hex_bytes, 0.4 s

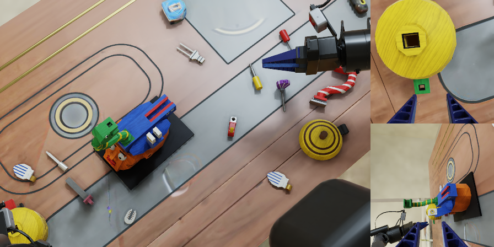R 179 1017 510, -98 18 3, 18 98 10, 26. L -325 1112 108, -12 95 29, 93 0 37, 36. Camera 1201, 0 94 34, 100 0 0

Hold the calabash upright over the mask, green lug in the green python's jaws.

800800800800800800C2C79778D82282A80C760A74
